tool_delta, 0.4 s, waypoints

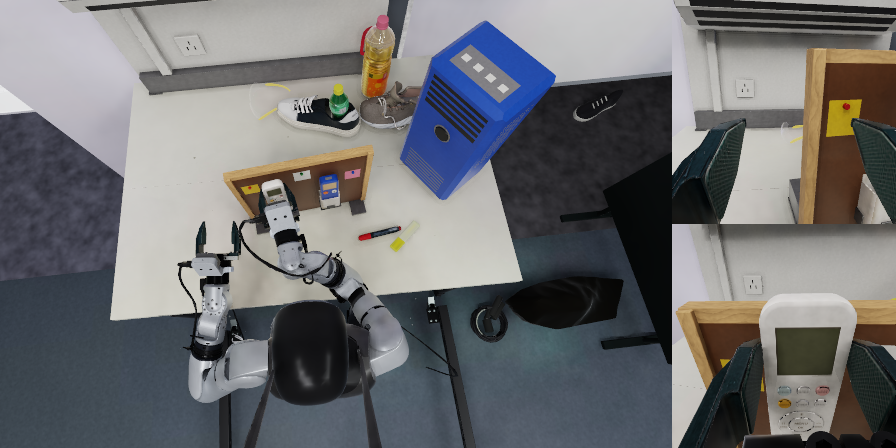R -143 720 313, -29 2 96, 96 2 28, 47. L -273 764 245, -1 -23 97, 100 -2 1, 65. Camera 1004, -1 95 31, 100 1 0

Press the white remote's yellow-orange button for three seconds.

R498504510492505496456 L488487499503492502501
